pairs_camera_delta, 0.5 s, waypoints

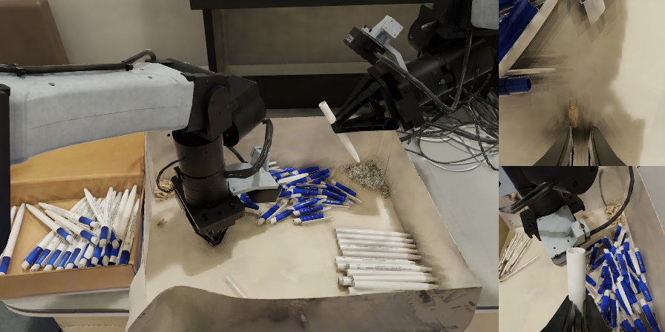R 124 -59 572, -87 46 20, -5 -48 87, 8. L -53 98 615, 4 73 69, 47 59 -65, 14. Camera 492, -3 -74 -67

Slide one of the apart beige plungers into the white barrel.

R: position x=+0 y=-1 z=+0 rotation rx=+0.0 ry=+0.1 rz=+0.2 grip=-8 | L: position x=+13 y=-18 z=+10 rotation rx=+4.7 ry=+2.2 rz=-2.6 grip=+5
